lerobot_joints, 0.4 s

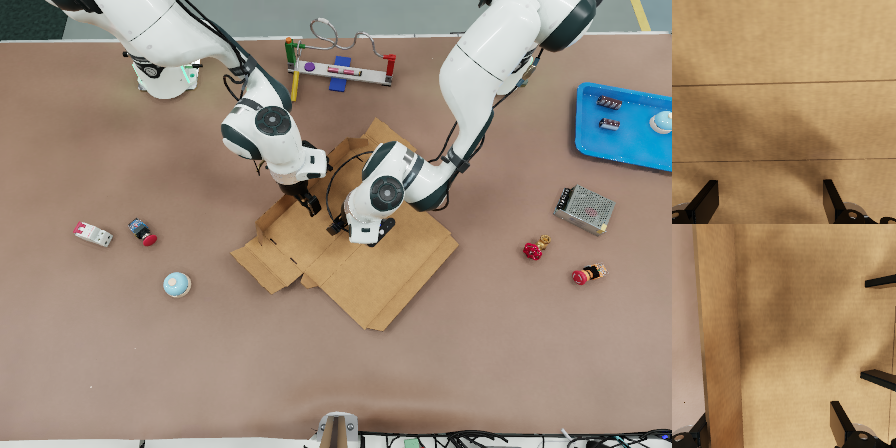R joints 23 31 21 -116 -22 150 -76, 444 -82 41, 8 9 -99, 68 72 12, 88. L joints -29 46 -15 -94 -11 137 -77, 467 32 6, -22 -23 -95, 72 -70 0, 85. Camera 875 20 1044, -35 -1 -94, 0 100 -1
{"right_j1.pos": 22.8, "right_j2.pos": 31.1, "right_j3.pos": 21.2, "right_j4.pos": -115.9, "right_j5.pos": -22.4, "right_j6.pos": 150.3, "right_j7.pos": -76.3, "right_grip.pos": 98, "left_j1.pos": -29.3, "left_j2.pos": 46.0, "left_j3.pos": -15.4, "left_j4.pos": -93.8, "left_j5.pos": -10.9, "left_j6.pos": 136.7, "left_j7.pos": -77.0, "left_grip.pos": 95}

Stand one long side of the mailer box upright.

{"right_j1.pos": 22.4, "right_j2.pos": 32.1, "right_j3.pos": 22.5, "right_j4.pos": -111.7, "right_j5.pos": -19.9, "right_j6.pos": 141.4, "right_j7.pos": -78.2, "right_grip.pos": 32, "left_j1.pos": -29.3, "left_j2.pos": 47.5, "left_j3.pos": -15.5, "left_j4.pos": -93.1, "left_j5.pos": -11.1, "left_j6.pos": 137.1, "left_j7.pos": -76.6, "left_grip.pos": 95}
